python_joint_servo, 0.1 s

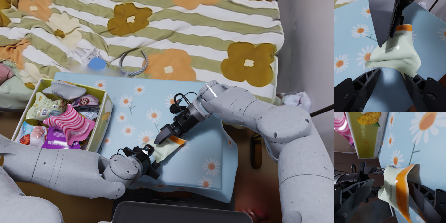R joints -28 -78 -31 -45 95 43 64, 282 49 44, -57 69 -45, 28 -36 -89, 78. L joints 38 -35 28 -124 -79 11 50, 229 88 15, 39 -27 -88, -56 -83 0, 45. Camera 91 15 881, 35 3 -94, 9 -100 0
right.servo_j([-0.494, -1.369, -0.544, -0.783, 1.653, 0.757, 1.111])
right.gripper.move(0.078)
left.servo_j([0.665, -0.612, 0.497, -2.163, -1.384, 0.188, 0.872])
left.gripper.move(0.045)

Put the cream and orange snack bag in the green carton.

right.servo_j([-0.491, -1.378, -0.544, -0.783, 1.650, 0.756, 1.112])
right.gripper.move(0.079)
